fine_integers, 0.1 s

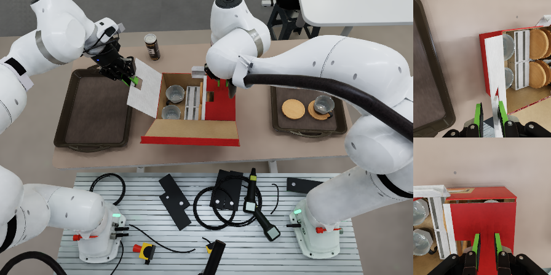R 435 -82 168, 0 0 -100, -9 -100 0, 25. L 418 238 220, -10 -39 -92, -7 -92 39, 25. Camera -151 -9 959, 42 0 -91, -4 -100 -1
43527,-8248,16757,-31367,1359,-50,2493,41828,23801,22027,27361,-1186,-1132,2532

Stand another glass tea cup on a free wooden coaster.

43976,-4805,16582,-31387,1413,-32,2421,41819,23807,22030,27354,-1195,-1126,2528
